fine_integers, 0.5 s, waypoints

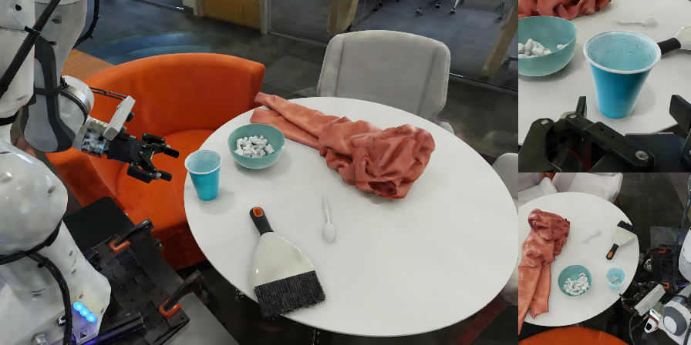R 350 155 100, 64 -63 -44, -71 -71 -1, 87. Camera 28 -496 701, 51 54 -67, 72 -69 -1
35023,15502,10044,21926,-9173,13771,8737

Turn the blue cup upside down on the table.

34912,15583,7097,21084,-8693,14503,8737
